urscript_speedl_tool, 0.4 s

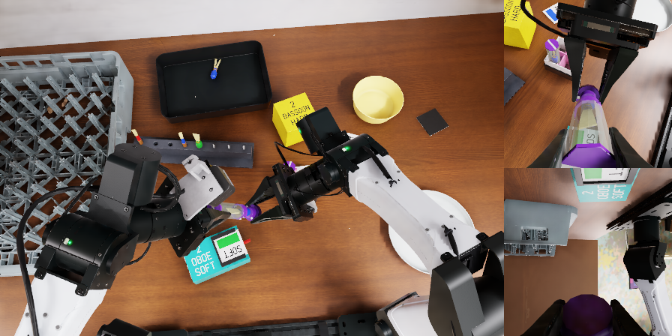R -5 734 199, -82 50 -29, 34 0 -94, 29. L -62 639 176, 64 70 30, 53 -12 -84, 26. Camera 915, -1 93 36, 100 1 0

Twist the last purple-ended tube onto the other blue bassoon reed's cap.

speedl(in_tool([0.000, 0.000, 0.000, 0.00, 0.00, 0.00]), a=5) # right
rq_move(255) # right
speedl(in_tool([-0.006, -0.001, 0.025, 0.00, 0.00, 0.00]), a=5) # left
rq_move(255) # left
